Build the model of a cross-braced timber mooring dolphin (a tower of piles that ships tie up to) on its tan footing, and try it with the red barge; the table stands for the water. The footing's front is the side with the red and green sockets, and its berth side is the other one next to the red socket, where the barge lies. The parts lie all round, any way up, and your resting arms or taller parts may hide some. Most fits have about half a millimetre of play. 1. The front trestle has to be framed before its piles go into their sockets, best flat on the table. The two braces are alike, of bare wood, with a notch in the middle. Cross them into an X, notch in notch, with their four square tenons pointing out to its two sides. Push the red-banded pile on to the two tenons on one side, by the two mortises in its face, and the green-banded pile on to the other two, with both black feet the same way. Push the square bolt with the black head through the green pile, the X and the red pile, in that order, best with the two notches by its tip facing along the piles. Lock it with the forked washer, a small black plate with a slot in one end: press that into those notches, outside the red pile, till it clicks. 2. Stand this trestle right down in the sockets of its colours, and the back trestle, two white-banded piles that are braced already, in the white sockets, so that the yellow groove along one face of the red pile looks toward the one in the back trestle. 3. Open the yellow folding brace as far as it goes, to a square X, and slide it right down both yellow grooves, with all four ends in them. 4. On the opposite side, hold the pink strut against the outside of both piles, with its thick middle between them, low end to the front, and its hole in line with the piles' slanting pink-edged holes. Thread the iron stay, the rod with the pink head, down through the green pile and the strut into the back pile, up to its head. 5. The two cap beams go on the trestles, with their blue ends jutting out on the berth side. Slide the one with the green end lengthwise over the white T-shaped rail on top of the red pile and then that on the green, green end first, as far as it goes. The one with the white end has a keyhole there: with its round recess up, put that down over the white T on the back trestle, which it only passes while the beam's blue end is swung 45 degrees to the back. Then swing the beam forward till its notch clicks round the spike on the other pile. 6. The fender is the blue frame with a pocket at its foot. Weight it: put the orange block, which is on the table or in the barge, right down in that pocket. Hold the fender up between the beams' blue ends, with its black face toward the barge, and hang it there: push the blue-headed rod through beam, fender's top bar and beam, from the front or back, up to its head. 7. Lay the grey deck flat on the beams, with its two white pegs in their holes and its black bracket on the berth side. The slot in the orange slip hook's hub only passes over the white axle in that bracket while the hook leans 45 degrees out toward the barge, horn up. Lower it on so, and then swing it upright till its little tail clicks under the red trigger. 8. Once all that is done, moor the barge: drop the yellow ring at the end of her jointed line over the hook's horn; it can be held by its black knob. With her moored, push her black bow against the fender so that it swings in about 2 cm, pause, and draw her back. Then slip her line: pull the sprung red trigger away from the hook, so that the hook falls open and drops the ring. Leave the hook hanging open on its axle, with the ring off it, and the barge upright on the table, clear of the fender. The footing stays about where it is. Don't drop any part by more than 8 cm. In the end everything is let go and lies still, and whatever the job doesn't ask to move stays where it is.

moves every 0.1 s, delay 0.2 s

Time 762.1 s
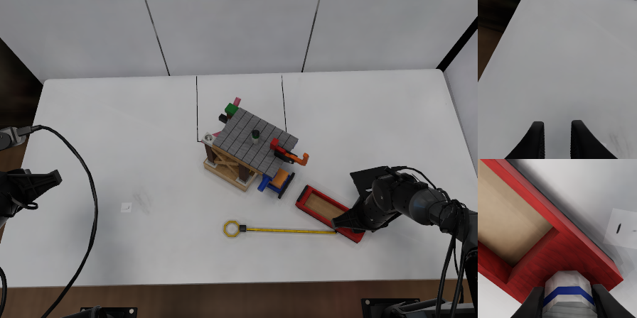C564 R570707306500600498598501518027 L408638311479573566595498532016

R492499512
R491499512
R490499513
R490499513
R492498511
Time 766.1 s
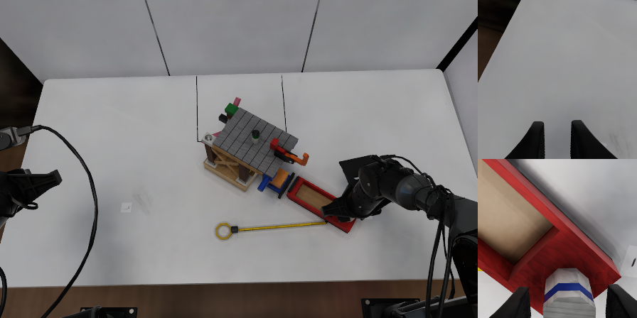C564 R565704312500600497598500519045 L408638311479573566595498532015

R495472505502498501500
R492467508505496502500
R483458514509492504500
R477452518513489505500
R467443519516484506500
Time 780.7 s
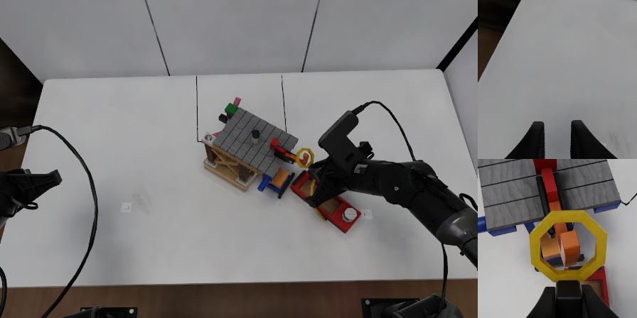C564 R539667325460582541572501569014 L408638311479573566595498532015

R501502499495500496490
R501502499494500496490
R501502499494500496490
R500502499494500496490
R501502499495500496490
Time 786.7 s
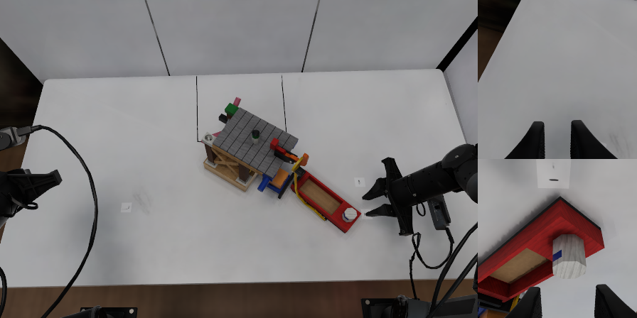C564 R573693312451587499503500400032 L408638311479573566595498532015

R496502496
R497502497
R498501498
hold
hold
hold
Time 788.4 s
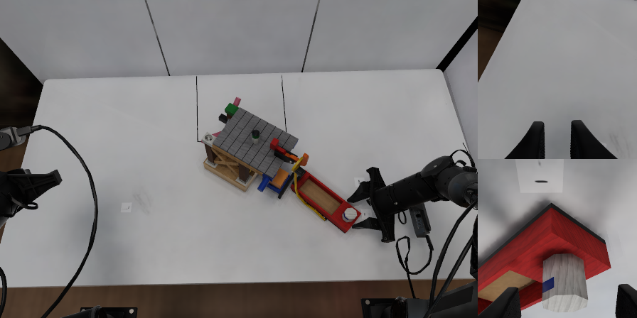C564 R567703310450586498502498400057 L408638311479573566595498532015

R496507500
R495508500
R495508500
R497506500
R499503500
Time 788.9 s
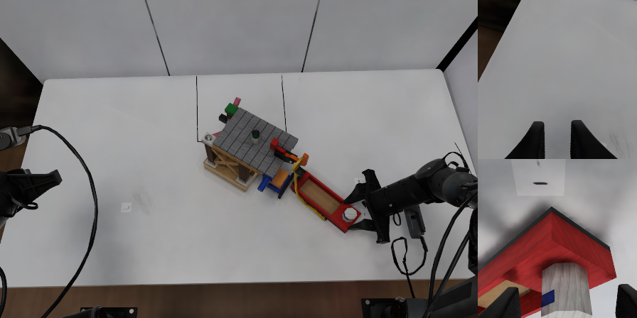C564 R565705310450587498502498400057 L408638311479573566595498532015

hold
hold
hold
R500500500501499500460
R500500500501499500460
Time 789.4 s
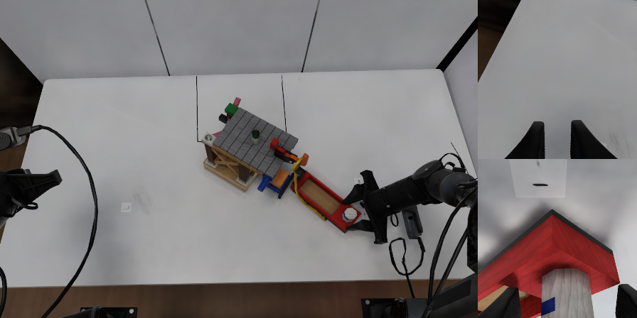C564 R565707310450587498502499400057 L408638311479573566595498532015

R500500500501500500460
R500500500500500500474
R500500500500500500474
R500500500500500500474
hold
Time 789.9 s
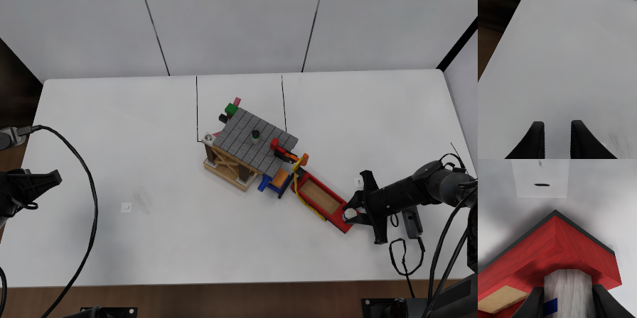C564 R565707311450587498503499400027 L408638311479573566595498532015

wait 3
R500499500500498500490
R501499500500496500490
R501499500500495500490
R501498501500494500490
R501498502500493500490
R501499502500493500490
R501499502500493501490
R501499501500493501490
R501498501500493500490
R501498502500494500490
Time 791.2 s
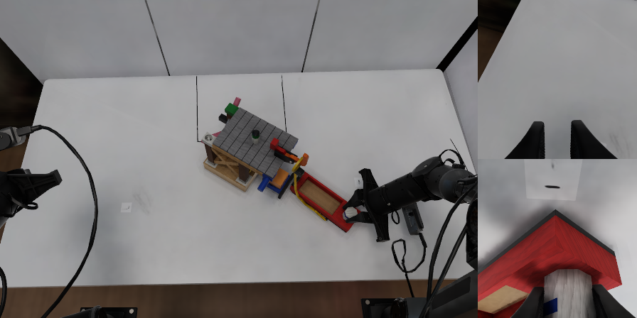C564 R565707311450586495509499400027 L408638311479573566595498532015

R501498503500494500490
R501498503500494500490
R501498503500494500490
R501498503500494500490
R499498503500495500490
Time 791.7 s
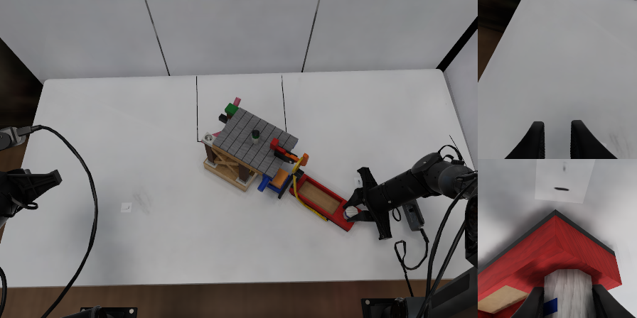C564 R566707312450587493514499401027 L408638311479573566595498532015

R497498503499495500490
R495498504500497500490
R494498506
R494498506
R493498507
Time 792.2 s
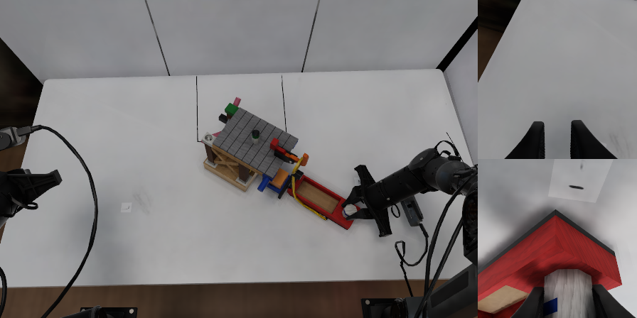C564 R565707313451587491518500402027 L408638311479573566595498532015

R493498507
R494498507
R493498508
R492498509
R493498508
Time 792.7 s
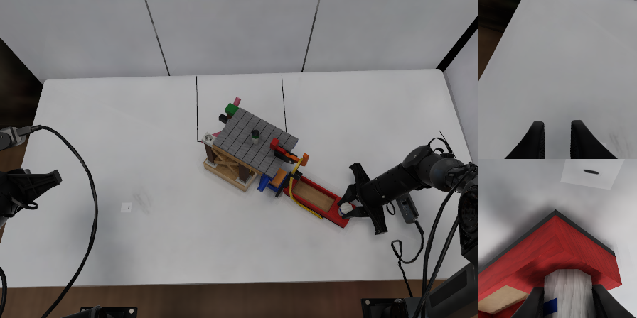C564 R563707314451587490519499402027 L408638311479573566595498532015

R496499507
R498499506
R499498506
R499499506
R499499506
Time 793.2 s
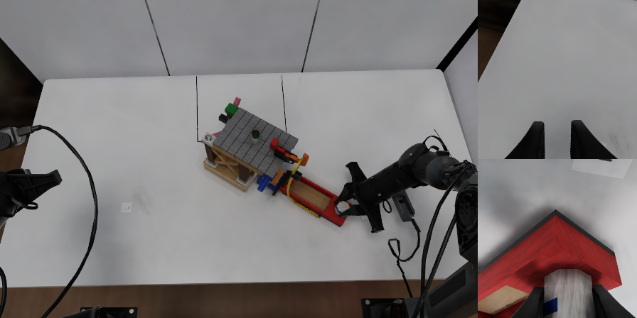C564 R561707315451587489520499402027 L408638311479573566595498532015

R499499505
R500499503
R500499502
hold
hold
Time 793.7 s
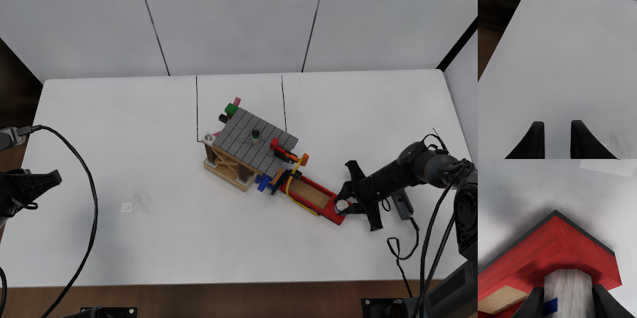C564 R561707316451587490519499402027 L408638311479573566595498532015

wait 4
R505499497 L510503503498505500518
R509500494 L520505507497509499518
R512499492 L534504513495514498509
R513499489 L542502517494517498500
R513499487 L552499520493520498500
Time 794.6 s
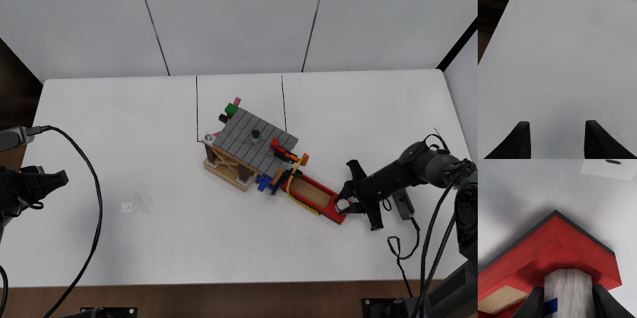C564 R562707316451587491518499402027 L413639312484573566597498525032

R513499485499497500490 L559496522494522499500
R513499484499497501490 L566494522494522500500
R512499483499496501490 L570493521494522500500
R511499482499496501490 L572494518494521501500
R511499482499496501490 L573494514495520501500
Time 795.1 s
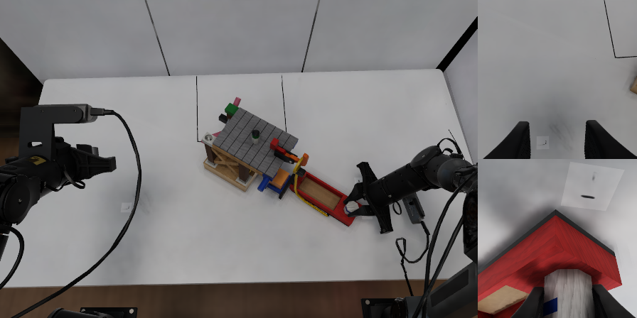C564 R567707314451587493516501401027 L440637324509579560599496491033

R511499482498497501490 L574497510495518502500
R511499482498497500490 L574500508496516502500
R507499484498497500490 L574504504496514502500
R503499486498497501490 L574506502497513503500
R500499488498497501490 L574511500497512503500
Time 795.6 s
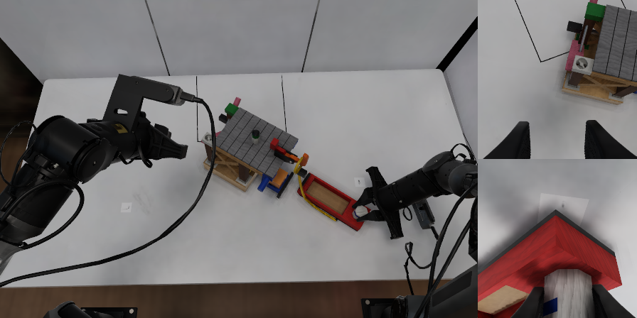C564 R572707311451587492516500401027 L473636329523583551593496463033

R500499489499497501490 L573515499497511503500
R499499489498497501490 L569522500498509503500
R499499490498497501490 L566526502499508503500
R499499492499497501490 L556531506499505502500
R500499495 L548532511500503502500
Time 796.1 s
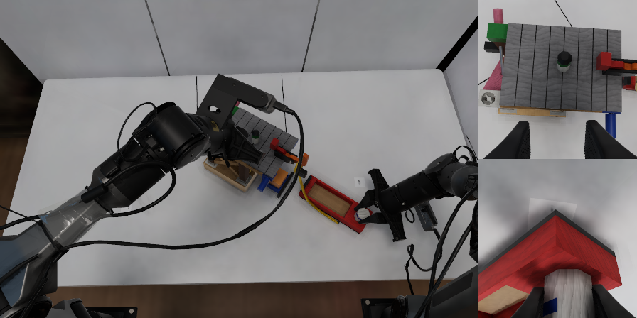C564 R572707310451587491517500401027 L504644330528586543586498448033

R500499497 L533531515
L521530517
L510518513
L504506508
L499501505
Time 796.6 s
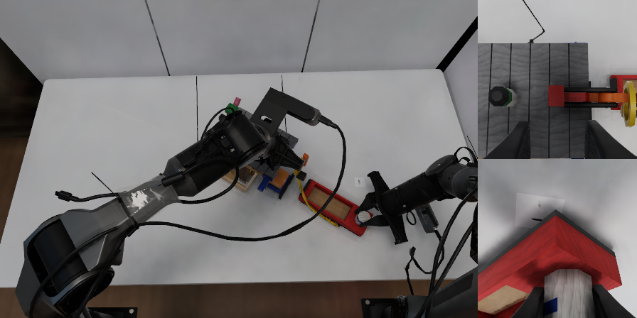C564 R572706309450586490519500402027 L518657334527587541584500445033

L498500504
L498500504
L497500504
L498500503
hold
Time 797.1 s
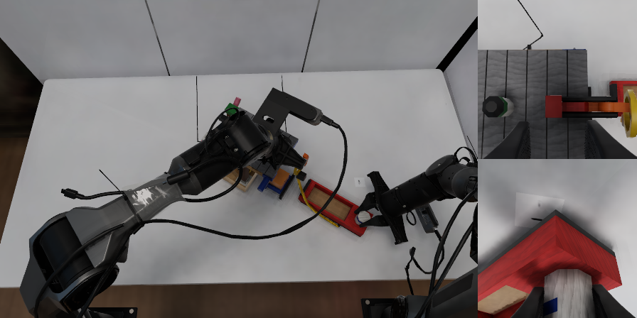C564 R572706309450586490519500402027 L518657335527587542584500446033

hold
hold
hold
hold
hold
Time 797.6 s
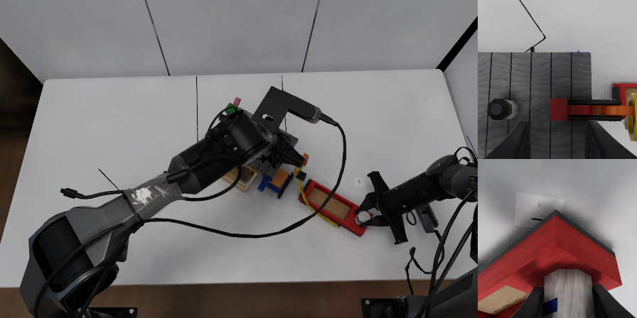C564 R572706309450586490519500402027 L518657336527587542584500446033

hold
hold
hold
hold
hold
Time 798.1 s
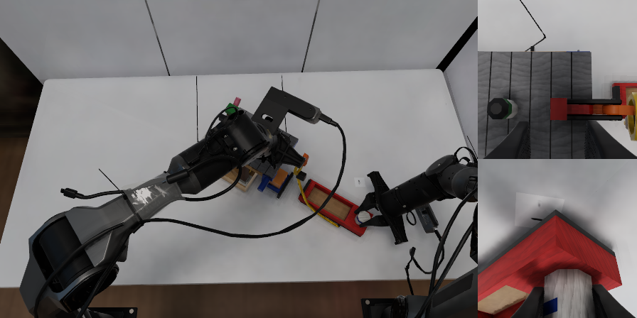C564 R572706309450586490519500402027 L518658336527587542584500446033

hold
hold
hold
hold
hold
hold
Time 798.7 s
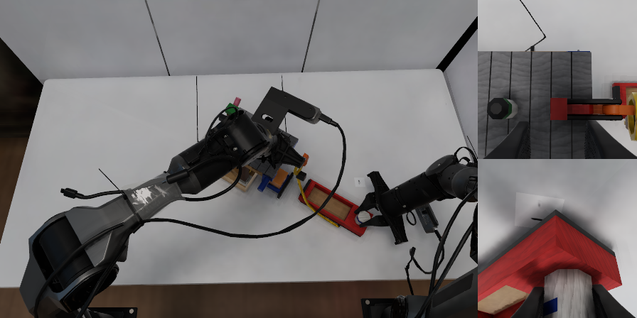C564 R572706309450586490519500402027 L518658336527587542584500446033

hold
hold
hold
hold
hold
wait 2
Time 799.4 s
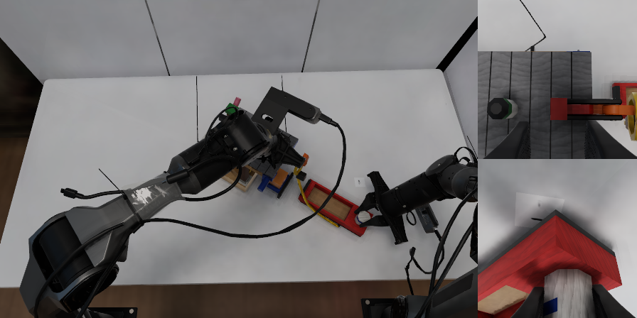C564 R572706309450586490519500402027 L518658336527587542584500446033

hold
hold
hold
hold
hold
hold
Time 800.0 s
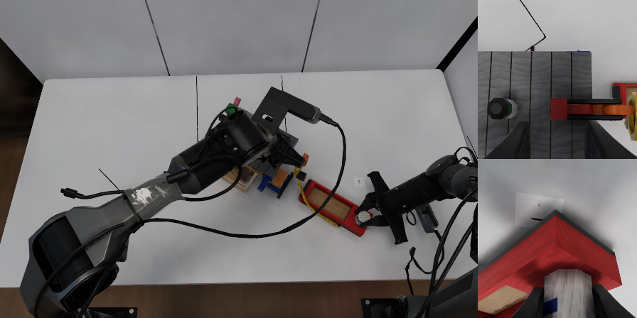C564 R572706309450586490519500402027 L518658336527587542584500446033

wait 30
L502506502499500500500
L504511505
L504511504
L505513504
L505513504
L505513505
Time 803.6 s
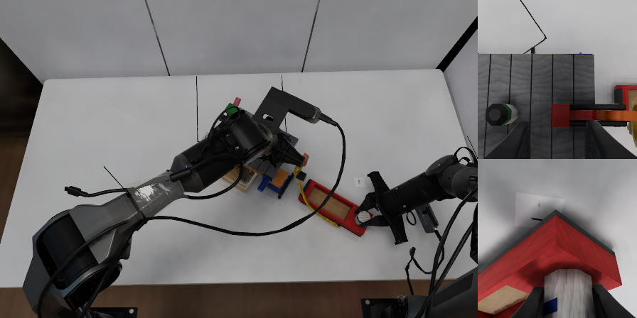C564 R572706308450586490519500402027 L518659337527587542584500446033

L504511504
L504510503
L504510503
L504510504
L504511504
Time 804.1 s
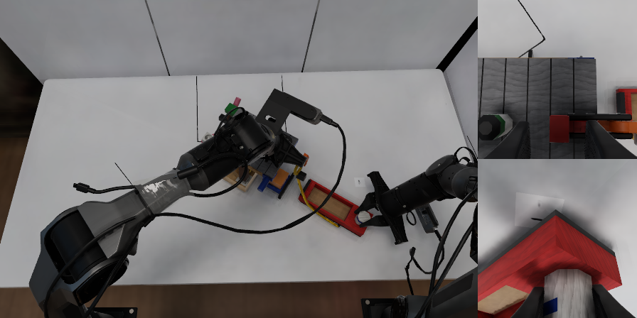C564 R572706308450586490519500402027 L520663339527587542584500446033

L502508503
L502505501
L501504501
L501504500
L501504500
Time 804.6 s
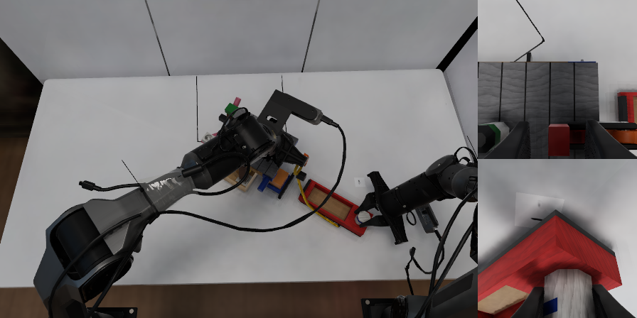C564 R572706308450586490519500402027 L520665340527587542584500446033

L501504500
L501503500
hold
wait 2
L500499500500500500495
L500499500500500500495
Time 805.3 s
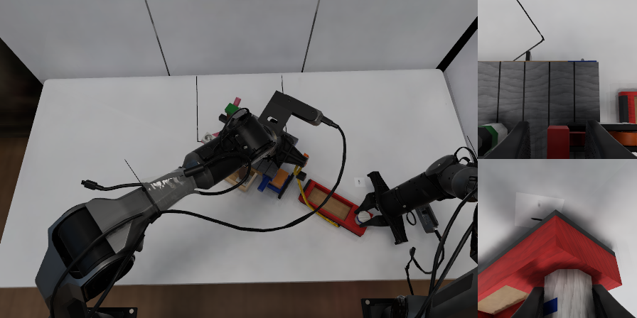C564 R572706308450586490519500402027 L520666340527587541584500446033

L500499500500500500492
L500499500500500500492
L500499500500500500492
L500499500500500500492
L500499500500500500492
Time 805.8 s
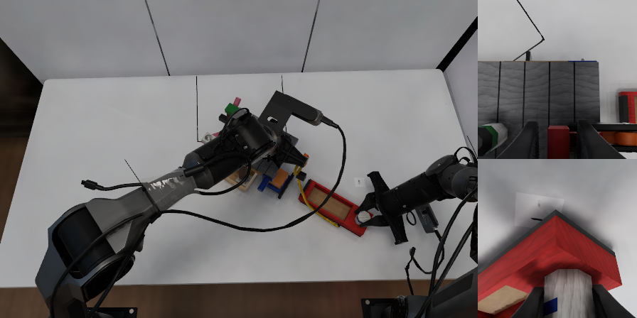C564 R572706308450586490519500402027 L520666340527587541584500446020

L500499500500500500493
L500499500500500500494
L500500500500500500495
L500500500500500500495
L500500500500500500495
